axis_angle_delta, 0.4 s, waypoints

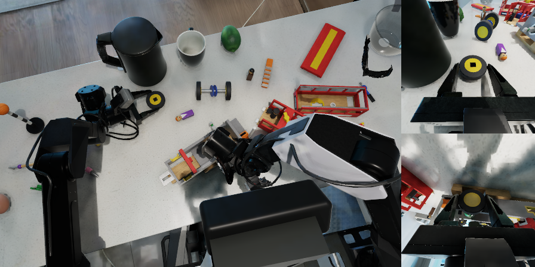R 294 -65 52, 28 0 -96, -36 93 -11, 59. L 516 141 26, 30 -92 -26, -95 -31 -1, 59. Camera 169 52 816, 26 -5 -96, -18 -98 0

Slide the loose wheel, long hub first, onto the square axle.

right position: -0.4 0.1 0.0; rotation: -0.91 -0.41 0.07 9.0; gripper: 1.8
left position: -0.2 -0.4 4.0; rotation: 0.02 1.00 -0.01 1.6; gripper: 1.9
